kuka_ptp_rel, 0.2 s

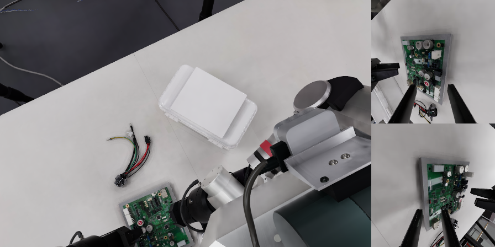R joints -51 -11 98 -85 165 -42 27, 80 154 51, 1 53 -85, 7 85 53, 34. L joints 0 68 -42 -91 -72 -37 116, 89 306 61, -6 -53 -85, 3 85 -53, 58. Camera 146 102 933, 17 -9 -98, -46 -89 0

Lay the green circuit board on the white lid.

R: PTP_REL {A1 0.47, A2 1.40, A3 0.24, A4 3.28, A5 -0.06, A6 1.87, A7 -0.29}
R: GRIP(34.4)
L: PTP_REL {A1 -1.01, A2 -1.96, A3 -0.31, A4 2.57, A5 -0.25, A6 -0.62, A7 0.96}
L: GRIP(58.9)
